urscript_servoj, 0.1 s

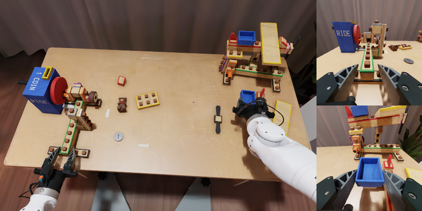R joints -46 -23 10 -88 86 -6 -25, 554 -380 78, 86 -8 -50, -9 -100 -1, 51. L joints -37 50 92 -109 -32 -24 15, 307 318 41, 96 -1 -26, -1 -100 0, 49. Camera 105 -46 829, 47 3 -88, 7 -100 0
servoj([-0.7951, -0.4071, 0.1798, -1.5332, 1.5048, -0.1003, -0.4337]) # right
rq_move(94) # right
servoj([-0.6458, 0.8711, 1.6129, -1.9015, -0.5628, -0.4108, 0.2657]) # left
rq_move(101) # left

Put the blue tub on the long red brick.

servoj([-0.7882, -0.3900, 0.1898, -1.5453, 1.5226, -0.0900, -0.4533]) # right
rq_move(222) # right
rq_move(98) # left
